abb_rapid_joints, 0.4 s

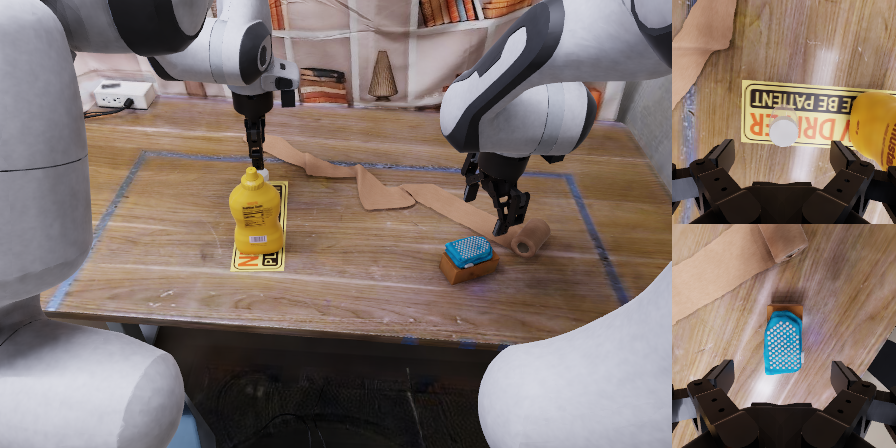R joints -7 0 7 -145 0 145 21, 460 -244 148, 0 0 -100, -91 -42 0, 85. L joints -8 26 2 -110 -1 135 31, 624 183 132, 0 0 -100, -99 -15 0, 85. Camera -177 -2 731, 71 2 -70, 5 -100 3
T_ROB_R: MoveAbsJ [-6.7,0.1,7.2,-144.6,0.4,144.6,20.6], vmax, fine, tool0;
T_ROB_R: g_MoveTo 84.8;
T_ROB_L: MoveAbsJ [-7.9,25.7,1.9,-109.7,-1.3,135.2,31.0], vmax, fine, tool0;
T_ROB_L: g_MoveTo 84.9;

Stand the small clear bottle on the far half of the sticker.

T_ROB_R: g_MoveTo 85.0;
T_ROB_L: MoveAbsJ [-7.9,25.1,1.9,-109.6,-1.3,134.4,31.0], vmax, fine, tool0;
